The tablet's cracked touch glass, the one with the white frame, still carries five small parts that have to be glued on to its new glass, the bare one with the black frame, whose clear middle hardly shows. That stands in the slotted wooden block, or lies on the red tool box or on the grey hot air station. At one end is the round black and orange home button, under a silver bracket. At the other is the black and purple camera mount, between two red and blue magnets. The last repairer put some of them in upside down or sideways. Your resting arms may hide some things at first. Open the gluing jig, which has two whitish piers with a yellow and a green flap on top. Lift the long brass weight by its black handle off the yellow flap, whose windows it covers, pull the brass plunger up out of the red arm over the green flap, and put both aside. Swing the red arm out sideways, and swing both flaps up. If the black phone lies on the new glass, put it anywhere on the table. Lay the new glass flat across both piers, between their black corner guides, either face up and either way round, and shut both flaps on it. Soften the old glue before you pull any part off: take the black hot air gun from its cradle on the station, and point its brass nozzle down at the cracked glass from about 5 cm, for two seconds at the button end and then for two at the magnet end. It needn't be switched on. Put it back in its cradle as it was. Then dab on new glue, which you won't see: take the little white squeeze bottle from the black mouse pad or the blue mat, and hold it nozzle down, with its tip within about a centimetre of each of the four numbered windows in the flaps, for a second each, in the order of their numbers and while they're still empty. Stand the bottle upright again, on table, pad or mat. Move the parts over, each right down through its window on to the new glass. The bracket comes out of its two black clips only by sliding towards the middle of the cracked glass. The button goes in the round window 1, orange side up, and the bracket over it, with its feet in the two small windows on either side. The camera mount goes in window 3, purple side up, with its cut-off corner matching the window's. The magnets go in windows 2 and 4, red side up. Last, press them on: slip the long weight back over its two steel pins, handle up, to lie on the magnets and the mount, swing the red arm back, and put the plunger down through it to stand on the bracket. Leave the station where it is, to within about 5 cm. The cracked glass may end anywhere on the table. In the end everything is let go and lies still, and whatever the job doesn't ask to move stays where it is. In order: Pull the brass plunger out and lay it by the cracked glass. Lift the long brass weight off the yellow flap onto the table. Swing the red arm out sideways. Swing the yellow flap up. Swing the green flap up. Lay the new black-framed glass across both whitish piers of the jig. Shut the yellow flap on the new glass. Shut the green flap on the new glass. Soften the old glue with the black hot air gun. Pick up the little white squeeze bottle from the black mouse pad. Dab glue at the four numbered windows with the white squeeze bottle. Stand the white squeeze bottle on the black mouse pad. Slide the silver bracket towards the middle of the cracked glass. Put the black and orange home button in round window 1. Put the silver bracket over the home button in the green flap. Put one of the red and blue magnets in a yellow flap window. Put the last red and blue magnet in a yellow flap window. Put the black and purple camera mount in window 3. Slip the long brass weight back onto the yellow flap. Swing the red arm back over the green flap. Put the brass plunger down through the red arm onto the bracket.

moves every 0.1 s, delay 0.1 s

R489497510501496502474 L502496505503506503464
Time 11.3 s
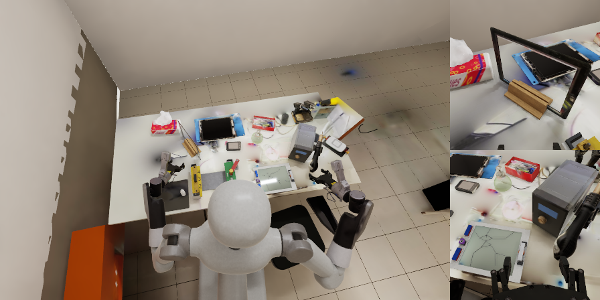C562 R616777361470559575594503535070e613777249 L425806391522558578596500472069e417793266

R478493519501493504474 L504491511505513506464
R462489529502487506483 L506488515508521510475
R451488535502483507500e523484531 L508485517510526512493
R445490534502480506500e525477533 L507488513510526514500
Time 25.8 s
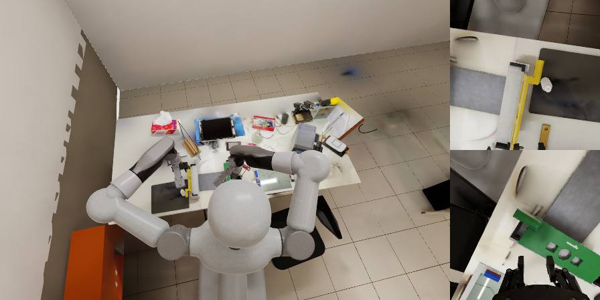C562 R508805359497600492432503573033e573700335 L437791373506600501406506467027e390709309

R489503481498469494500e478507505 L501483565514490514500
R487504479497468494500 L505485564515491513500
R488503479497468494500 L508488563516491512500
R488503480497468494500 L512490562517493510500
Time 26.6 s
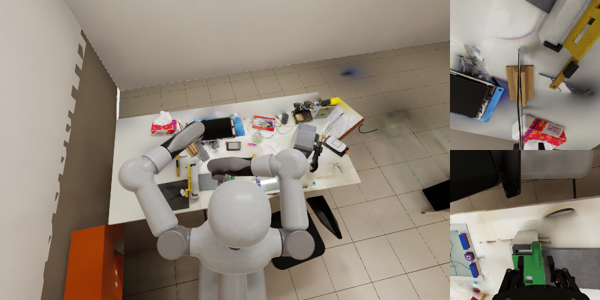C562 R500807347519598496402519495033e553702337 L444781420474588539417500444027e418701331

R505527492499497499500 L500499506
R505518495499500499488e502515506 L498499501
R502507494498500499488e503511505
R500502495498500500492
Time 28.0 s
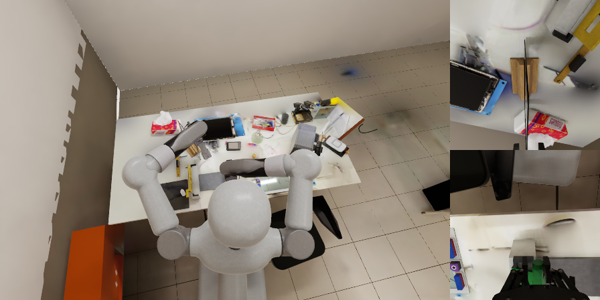C562 R505810345501600493401500487021e570703337 L444781423472587541418501443027e421701333

R526496502498501512500
R528501502498501512500e557514487
R527506501497501512500e555521485
R522508498496501514500
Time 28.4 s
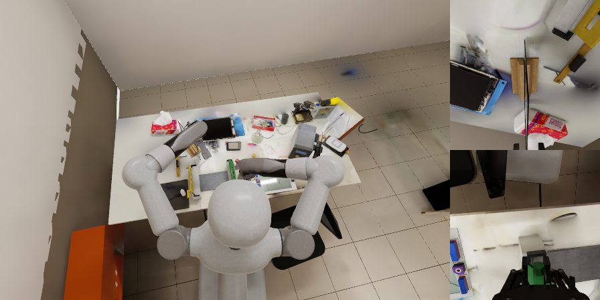C562 R514808347483598492403482487022e590705333 L444781423472587541418500443027e421701333

R513506497497501508500
R506503497498501502500
R500501497
R500501497
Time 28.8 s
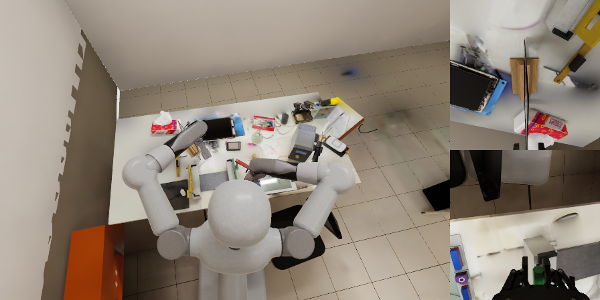C562 R518810347473596490405472488021e601710329 L444781423472587541418500443027e421701333

R500501497
R500501498
R500501498
R500501498
R499501498
R499501498
R500500498
hold
R504500501500499500500 L498508503
R508500503500498500500 L495515506
R507500502 L494519506
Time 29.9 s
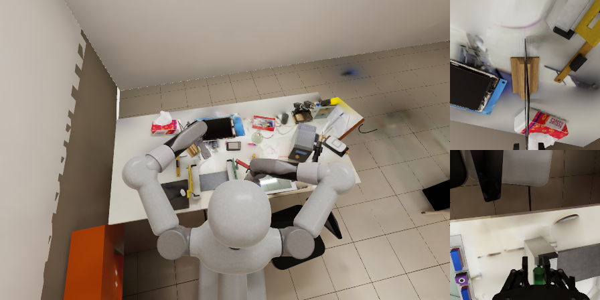C562 R519810347474596489405472487021e601710329 L444782424472587542418501443027e421702333

R503500501 L495517505
R502492501500500500507 L496516506
R504484502500500500507 L496516506
R506475507499505500477 L496516506
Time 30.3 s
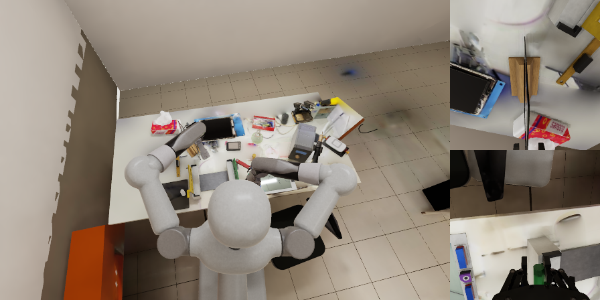C562 R521809348474596489405472486025e603709327 L442788426472587542418501443027e421705335

R508469510497509501473e512493488 L496516506
R505476516494519501484e510499492 L498510503500500501472
R501487519491527501500 L500505500500500501472e498507501
R500494519490529500500 L501502500500501500483e496506500
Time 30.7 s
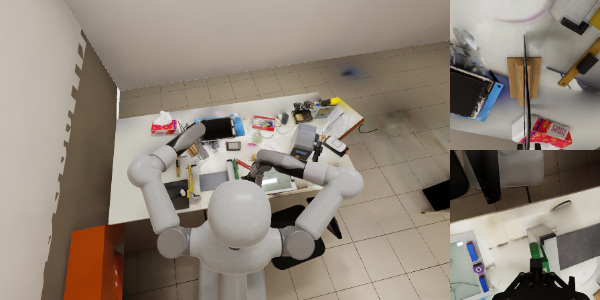C562 R523799352470595487405471508000e606707324 L440792428471586542418500443009e422708336

R501496519489529500500 L501503499
R501496518489529500500e503510501 L501503499
R500496518489529500500e504511501 L501503499
R499496517489530501500 L501503499
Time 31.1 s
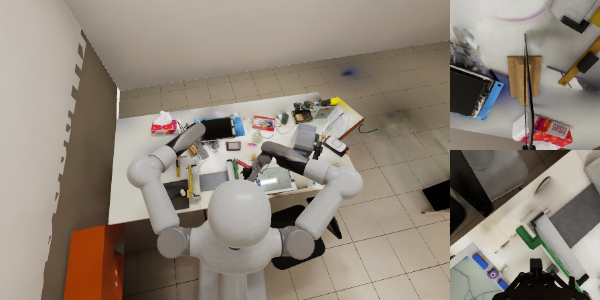C562 R523797360464592487417476551000e606709324 L440792429471586542418501443002e421709336

R500496518489529500500 L501503499
R500495517489529500500 L501503499
R500495518489529500500 L501503499
R500495518489529501500e504511501 L501502499
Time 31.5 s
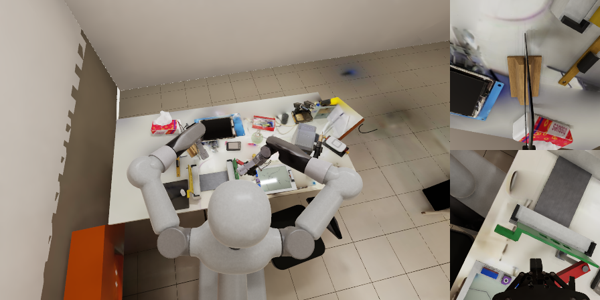C562 R523795367458590489448486584000e607711325 L440792429471586542418500443002e421709336

R500495518489529501500e504513501 L501502499
R499497512491522501500 L501502499
R499498509494515501500 L501502499
R499499504497508500500 L501502499
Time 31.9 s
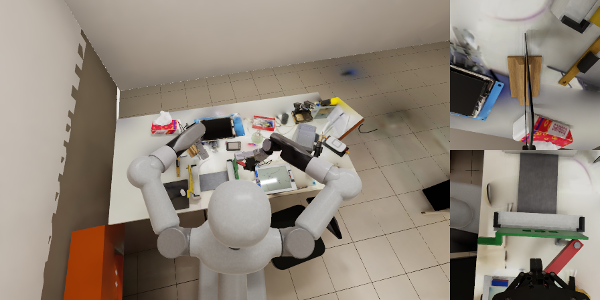C562 R522793374454588493483499599000e608714325 L440792429472586542418501443002e421709336

L501502499
L501502499
L501502499
L501502499
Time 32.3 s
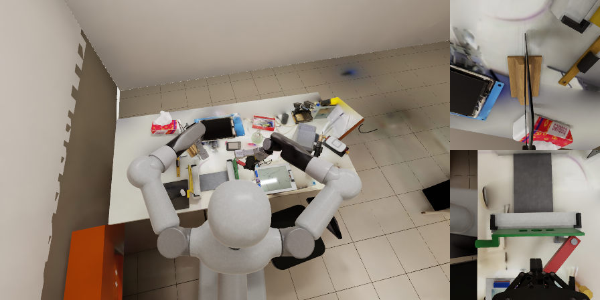C562 R523793374454588493485500599000e608714325 L440792429472586542418501443002e421709336

L501502499
L501502499
L501502499
L500502499
L500502499
L501502499
L501502499
L501502499
L501497499
L500492499
L500481499
L500471500
L500465502
L501465502
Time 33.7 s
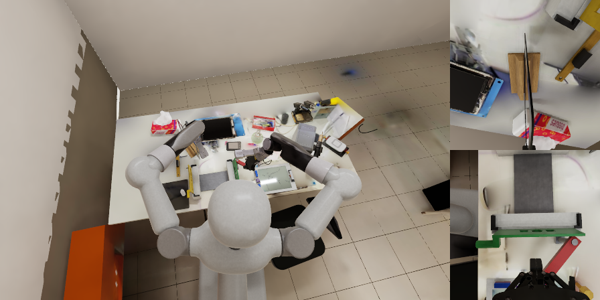C562 R522793374454588493485500599000e608714325 L440786428471587541417499444002e420706335

L504472495499497488498
L507480488496494477498
L505488484495492471498
L506492484495492470498
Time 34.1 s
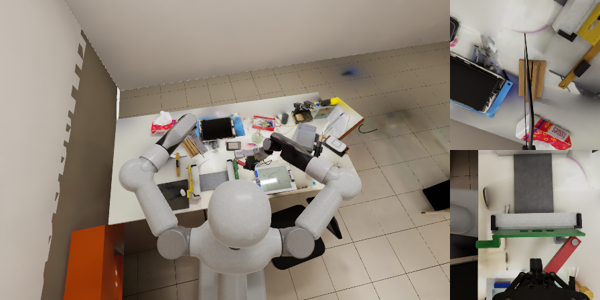C562 R522793374454588493485500599000e608714325 L443778424489593536421514440002e415704331

L506495483494492470498e472507483
L507498483493492470498e475510484
L505498483493492470498
L505498483492491470498
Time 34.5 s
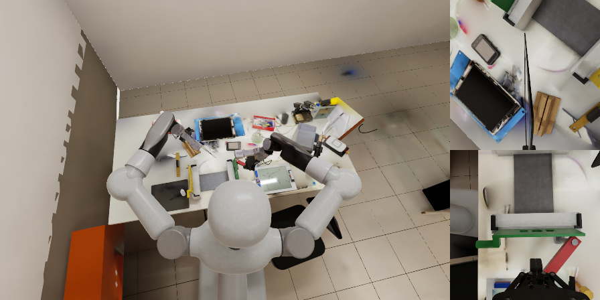C562 R522793374454588493485500599000e608714325 L446777416526593527439537430002e404708325

L506499483491490470498
L506499483491491471498
L506500482491491471498
L507500481491490471498
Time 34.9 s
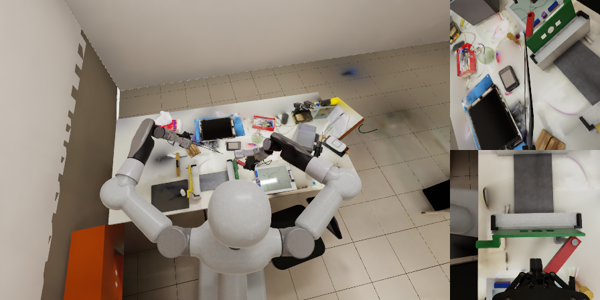C562 R522793374454588493485500599000e608714325 L450777408564574520471547417002e394717318

L507501479490489471498
L508501479489490472498
L508501479488490473498
L509501479488489473498
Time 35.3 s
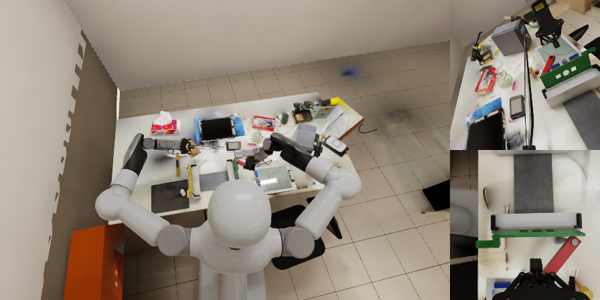C562 R522793374454588493485500599000e608714325 L454777399586547522502539408002e387725310

L508502477487489473498
L508503476485489473498
L509503477484488475498
L509504476483488476498
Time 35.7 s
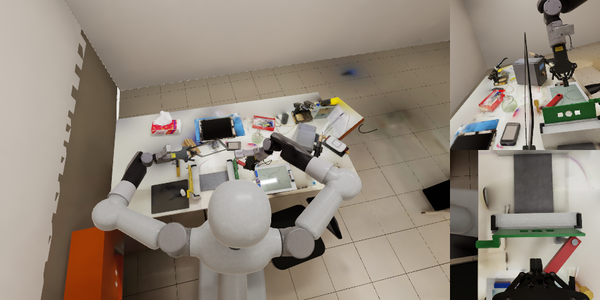C562 R522793374454588493485500599000e608714325 L457778392593520529526517405002e383731302

L510505475482488477498
L510506475481488477498
L511506475480488478498e494508477
L511507475479488480498e494506477
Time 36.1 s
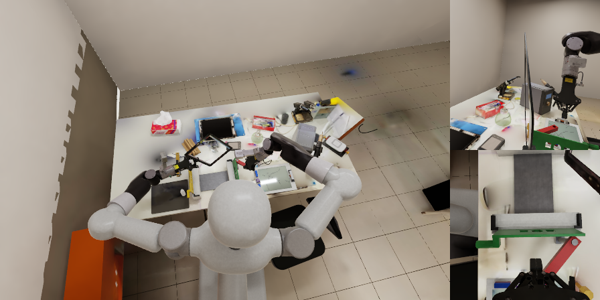C562 R522793374454588493485500599000e608714325 L461779382590499544543481412002e380734294

L511507475478488480498
L511508475478488480498
L512510476478487480498
L512511476478486480498
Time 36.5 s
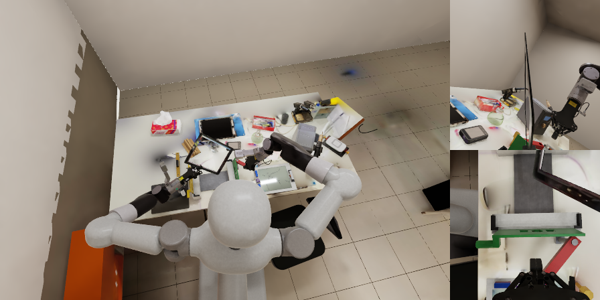C562 R522793374454588493485500599000e608714325 L466783373579491561547443432002e378736287

L514512476481486479498
L514513477483486478498
L516515478484486476498
L517516478485486475498
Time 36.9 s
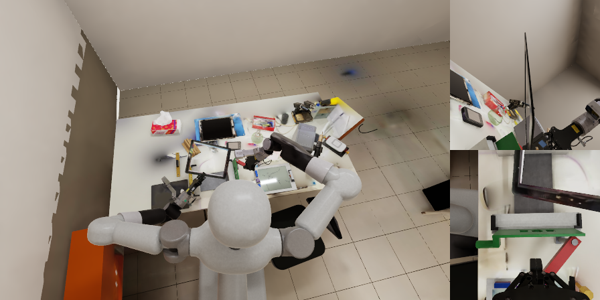C562 R522793374454588493485500599000e608714325 L469788364556488582534413464002e380743288

L520519477483488476498e513543503
L521519477481489477498e513544491
L517523479481491480498
L518527481482494482498
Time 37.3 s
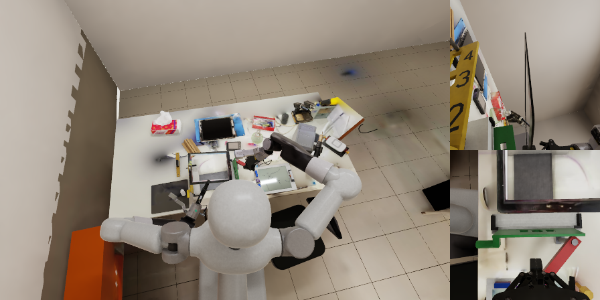C562 R522793374454588493485500599000e608714325 L476797355539496592509401492002e385757288

L511526490491497490498
L503526496497499496498
L499527501e507516485
L500526501e508516483
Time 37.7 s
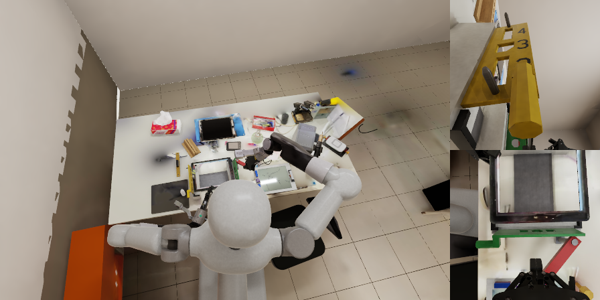C562 R522793374454588493485500599000e608714325 L479807353537500593500400500002e388766283

L500515500
L501504500
L501497502
L501497502
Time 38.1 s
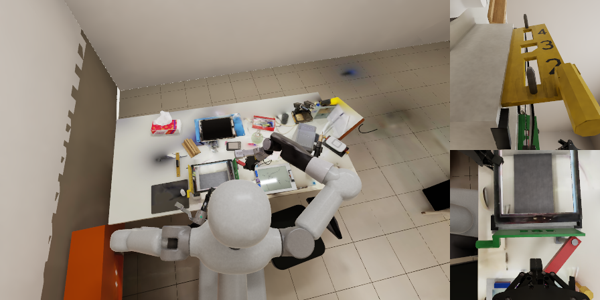C562 R522793374454588493485500599000e608714325 L479812353536501593500400501002e390769280

L501497502
L501497501
L501497501
L501498501
L501498501
L501497501
L501497501
L501498501
L501498501
L502501501
L503504501501501501498
L503506500
L503506500501502500498e504507486
L503504500e504507483
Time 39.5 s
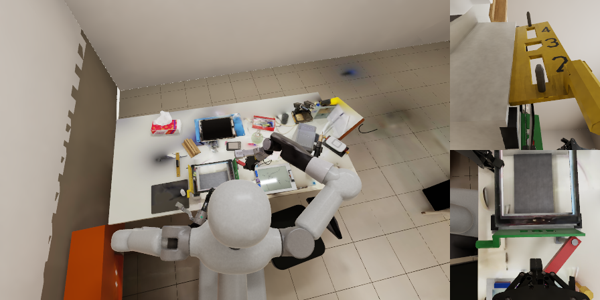C562 R522793374454588493485500599000e608714325 L480814353538500593501400500002e391771279

L499506500
L500505500
L501504501
L501504501e505506486
